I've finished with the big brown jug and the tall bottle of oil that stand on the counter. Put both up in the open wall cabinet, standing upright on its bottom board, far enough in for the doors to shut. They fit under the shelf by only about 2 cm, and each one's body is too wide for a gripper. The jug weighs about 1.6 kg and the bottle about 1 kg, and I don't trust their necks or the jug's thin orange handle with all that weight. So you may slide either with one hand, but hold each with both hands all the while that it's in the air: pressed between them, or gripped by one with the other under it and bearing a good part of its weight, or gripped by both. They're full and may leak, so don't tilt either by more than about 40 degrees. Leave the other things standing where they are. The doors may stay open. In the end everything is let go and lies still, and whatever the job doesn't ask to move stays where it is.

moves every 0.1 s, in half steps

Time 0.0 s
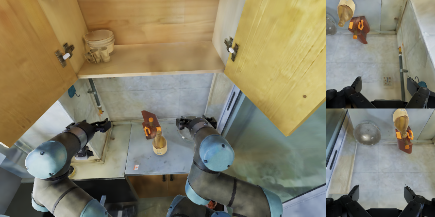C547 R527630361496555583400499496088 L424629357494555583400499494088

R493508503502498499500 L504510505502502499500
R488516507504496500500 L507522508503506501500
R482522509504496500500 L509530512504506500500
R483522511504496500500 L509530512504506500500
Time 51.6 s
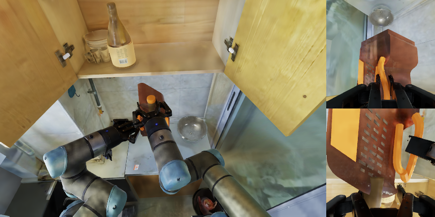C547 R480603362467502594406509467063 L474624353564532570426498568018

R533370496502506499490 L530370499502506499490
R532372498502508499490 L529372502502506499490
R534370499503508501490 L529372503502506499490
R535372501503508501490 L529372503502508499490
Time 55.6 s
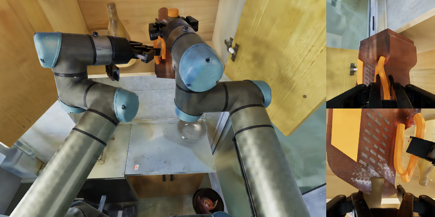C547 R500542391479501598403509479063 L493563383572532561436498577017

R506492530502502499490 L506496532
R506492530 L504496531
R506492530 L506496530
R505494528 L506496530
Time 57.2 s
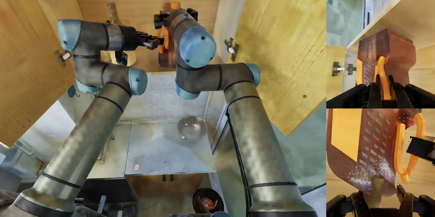C547 R503542412481502598402509481063 L495564403573532561437498577018

R503498518 L504500520
R502498516 L503500518
R501496514 L502500516
R501496513 L501500514
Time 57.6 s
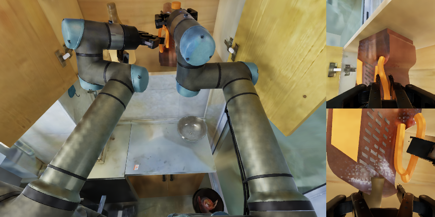C547 R504543416481502598402509481063 L496565407573532561437498577018

R500494511 L503498514
R502494510 L503498512502502499490
R501494508 L503498512
R500496506 L502498510
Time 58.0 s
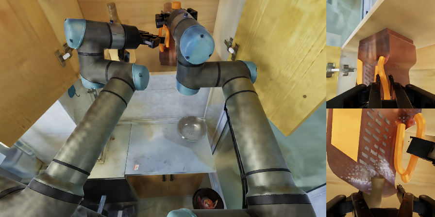C547 R504544418482502598402509481063 L496565409573532560437498578018

R500494506 L501498508
R500494504 L501498508
R500496504 L500498506
R500496504 L502498506
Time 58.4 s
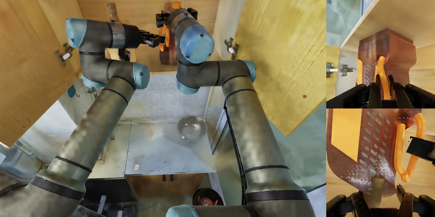C547 R504544419482502598402509481063 L496565411573531560437498578018

R500496504 L500500506
R500496504 L500500506
R500496504 L502500506
R501496504 L502500506
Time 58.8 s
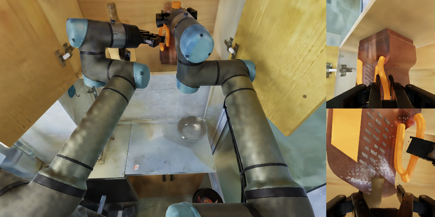C547 R504544420481502598402509481063 L496565412573531560437497578018

R501496504 L502500506
R501498504 L502500506
R500498504 L500500506
R500498504 L500500506
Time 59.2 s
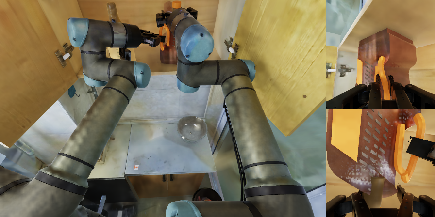C547 R504544421481502598402510481063 L497565413573531560437498578018

R500498504 L500502504
R500498504 L501502504
R500498504 L501502504
hold
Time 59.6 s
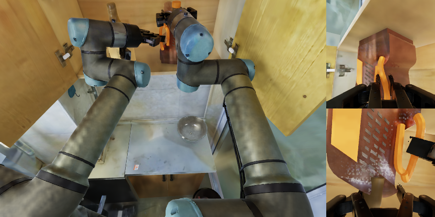C547 R504544422481502598402510481063 L496565413573531560437497578018

hold
hold
hold
R500498500503502501525 L503500501498502501526
R500498500503502501525 L503500501498502501526
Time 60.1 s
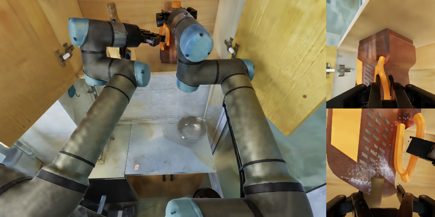C547 R504544422482501598402510482066 L497565414573531560437497578022

R502498499500500500525 L502502499498502501526
R500502500498500501518 L500500500500500500517
hold
hold
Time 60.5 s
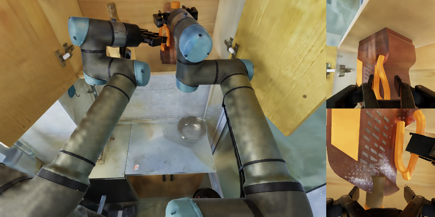C547 R504544422482501598402509482088 L497565414574532560438497578043

hold
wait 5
R502500488 L495498493
R506500476 L491496488
R506500467 L487496484
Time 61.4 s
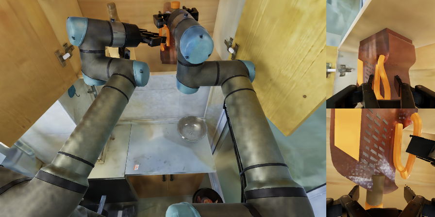C547 R505544419482501598402509482088 L496565413574532560438498578043

R506500467 L485494484
R507500469 L485494484
R507500469 L487494484
R506500472 L488496485
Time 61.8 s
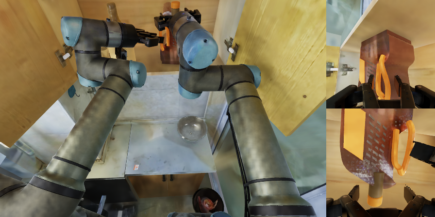C547 R506544414482501598402509482088 L493564410574532560438498578043

R503500481 L492498490
R505500485 L493498488
R503500486 L495498483
R503500481 L494496479
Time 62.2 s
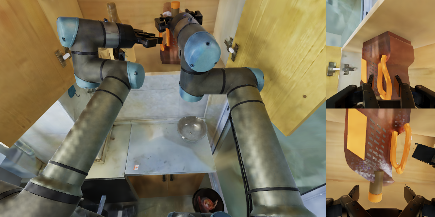C547 R506544410482501598402509482088 L492563408574532560438498578043

R502500484 L495498483
R505500485 L496498484
R504500488 L496498484
R504500488 L497498486
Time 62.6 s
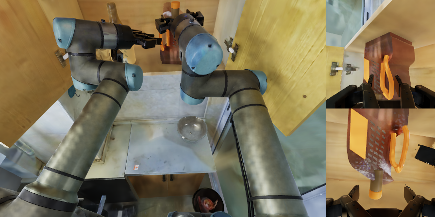C547 R507543408482501598402509482088 L491563405574532560438498578043

R502500488 L497500488
R503500490 L497500488
R501502493 L497500488
R501502493 L498498490
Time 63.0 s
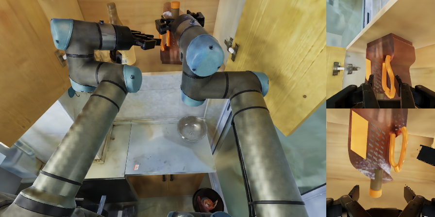C547 R507544406482501598402509482088 L491563403574532560438498578043

R501500493 L499498492
R501500493 L499498492
R502500495 L499500492
R502502495 L498500494
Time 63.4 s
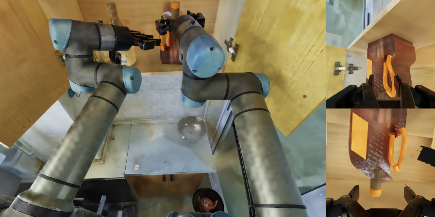C547 R507543405482501598402509482088 L491563402574532560438497578043

R502500495 L498500494
R502500495 L498500494
R502500495 L497500493
R502502495 L497500493
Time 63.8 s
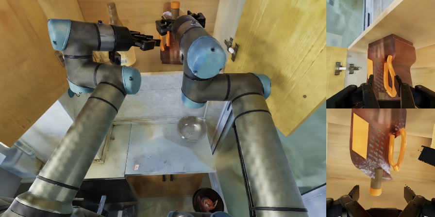C547 R507543404482501598402509482088 L491563401574532560438498578043

R502502495 L499500492
R502500495 L500500494
R502500495 L498500494
R500500496 L498498494
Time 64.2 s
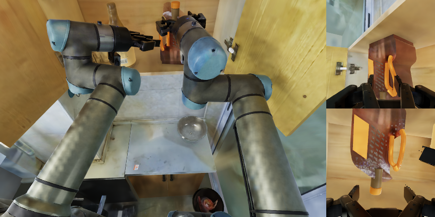C547 R508543403482501598402509482088 L490563400574532560438498578043

R500500496 L498498494
hold
hold
hold
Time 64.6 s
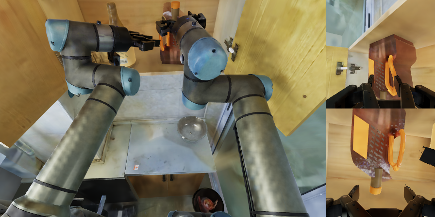C547 R508543403482501598402509482088 L490562399574532560438498578043

hold
hold
hold
hold
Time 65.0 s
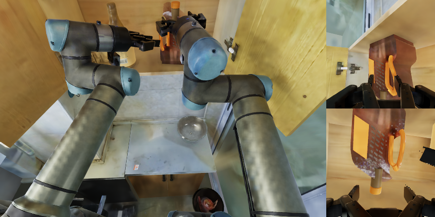C547 R508543403482501598402509482088 L490562399574532560438498578043

hold
hold
hold
hold
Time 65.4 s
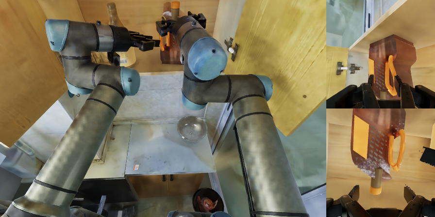C547 R508543403482501598402509482088 L490562399574532560438498578043

hold
hold
hold
hold
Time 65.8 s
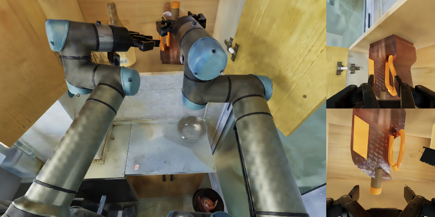C547 R508543403482501598402509482088 L490562399574532560438498578043

done
